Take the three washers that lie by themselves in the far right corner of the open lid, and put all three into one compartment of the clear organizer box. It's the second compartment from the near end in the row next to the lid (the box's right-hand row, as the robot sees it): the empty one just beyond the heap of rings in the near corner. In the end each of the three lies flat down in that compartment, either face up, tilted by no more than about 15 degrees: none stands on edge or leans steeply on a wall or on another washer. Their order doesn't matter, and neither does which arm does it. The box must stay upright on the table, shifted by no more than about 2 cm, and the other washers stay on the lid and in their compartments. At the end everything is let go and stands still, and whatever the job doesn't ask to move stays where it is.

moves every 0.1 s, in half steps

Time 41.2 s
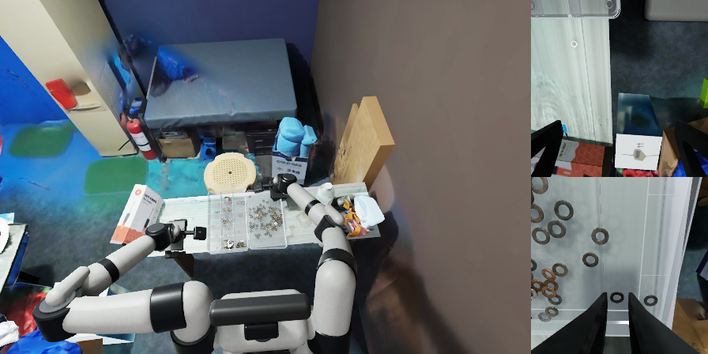C558 R507798409484599499491500600017e547710334 L420762342499600502508502400089e396662271

R500504498500500498495
R500502498500500498492
R500502498500500500494
R500502498500500500495
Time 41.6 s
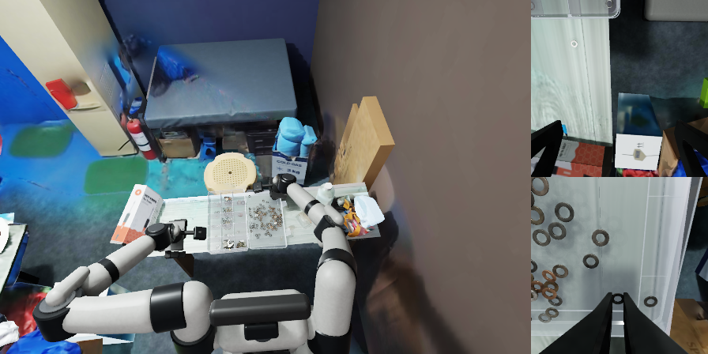C558 R506797409484599499490499600009e547710334 L420762342499600502508502400089e396662271

R502502498500500500495
R502502498500500500495
R500502498500500500495
R498502498500500500505
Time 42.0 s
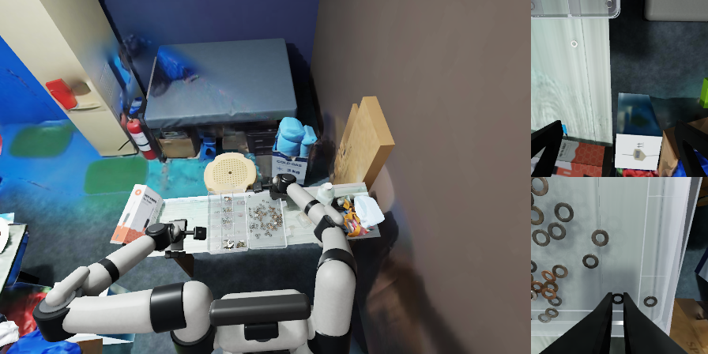C558 R506797409485599499490499600009e547710334 L420762342499600502508502400089e396662271

hold
hold
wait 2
R502490498
R504478498
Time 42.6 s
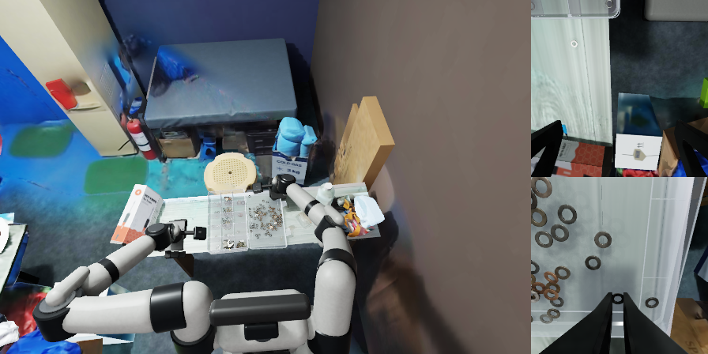C558 R506797408485599500489499599009e548710334 L420762342499600502508502400089e396662271

R506460498
R514448505
R495436486496502496500
R474434466492502493500
